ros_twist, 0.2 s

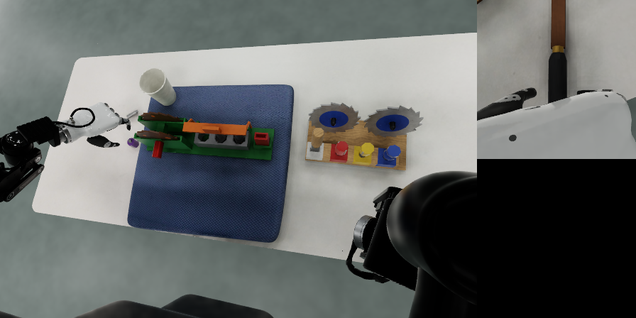R 231 -357 43, 38 3 -92, -44 -87 -21, 46, tips -36 111 224, -29 173 204, -40 120 159, -60 125 150, -80 130 142. L 428 385 60, -11 -22 -97, 88 -47 1, 46, tips 36 112 226, 30 175 207, 41 123 159, 61 128 151, 82 135 145. Camera 228 -136 745, 22 23 -95, 14 -97 -20

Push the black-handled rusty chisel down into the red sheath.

right_twist: {linear: {x: 0.000, y: 0.000, z: 0.000}, angular: {x: 0.00, y: 0.00, z: 0.00}}
right_gripper: {position: 0.044}
right_thumb: {thumb_x: 0.000, thumb_y: 0.000, thumb_z: 0.000}
right_index: {index_x: 0.000, index_y: 0.000, index_z: 0.000}
right_middle: {middle_x: 0.000, middle_y: 0.000, middle_z: 0.000}
right_ring: {ring_x: 0.000, ring_y: 0.000, ring_z: 0.000}
right_little: {little_x: 0.000, little_y: 0.000, little_z: 0.000}
left_twist: {linear: {x: -0.006, y: -0.004, z: -0.017}, angular: {x: -0.01, y: 0.01, z: 0.00}}
left_gripper: {position: 0.043}
left_thumb: {thumb_x: 0.000, thumb_y: 0.000, thumb_z: 0.000}
left_index: {index_x: 0.000, index_y: 0.000, index_z: 0.000}
left_middle: {middle_x: 0.000, middle_y: 0.000, middle_z: 0.000}
left_ring: {ring_x: 0.000, ring_y: 0.000, ring_z: 0.000}
left_little: {little_x: 0.000, little_y: 0.000, little_z: 0.000}
